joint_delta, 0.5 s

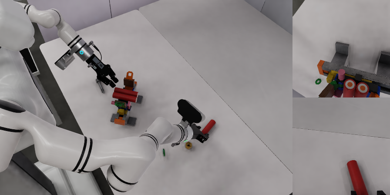R joints 44 91 -155 -56 6 24 85, 534 -253 45, 70 4 -71, 12 -99 6, 37. L joints -11 -87 123 102 108 38 13, 325 75 135, 36 -66 -66, 67 67 -31, 28. Camera 115 -540 935, 29 50 -82, 86 -51 0

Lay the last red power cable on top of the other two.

R570584456710577391473501 L500500500500500500500499
